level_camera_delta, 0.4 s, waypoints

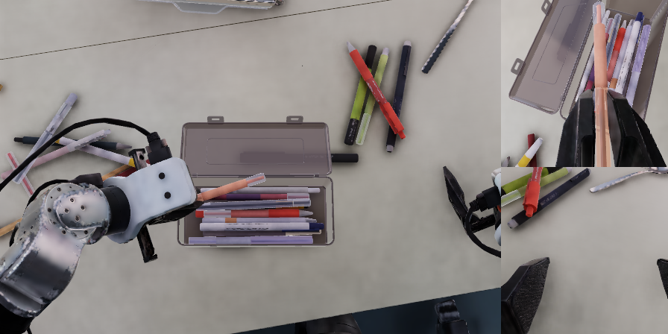R 282 809 177, -26 44 86, 92 -15 36, 82. L -63 750 122, 68 69 23, 31 1 -95, 10. Camera 844, 0 98 21, 100 0 0

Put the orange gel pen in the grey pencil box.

R500500500500500500501 L552548487498536505490
